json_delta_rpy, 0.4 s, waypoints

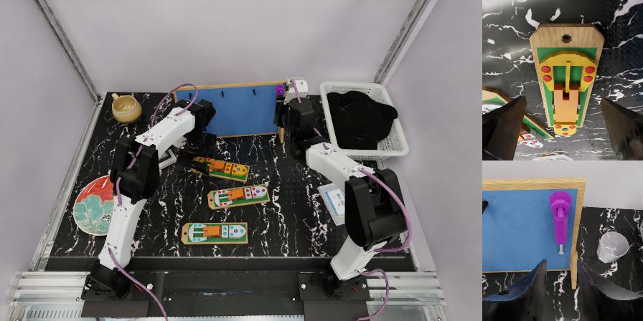R 510 -176 212, 97 9 -23, 10 -100 1, 31. L 407 75 44, -2 1 -100, 98 -22 -2, 83. Camera -124 -21 889, 54 -2 -84, 0 -100 2

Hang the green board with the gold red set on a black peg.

{"left": {"position": {"x": 2.9, "y": -1.3, "z": -13.0}, "rotation": {"roll": -0.4, "pitch": -0.8, "yaw": 0.0}, "grip": 1.00}}
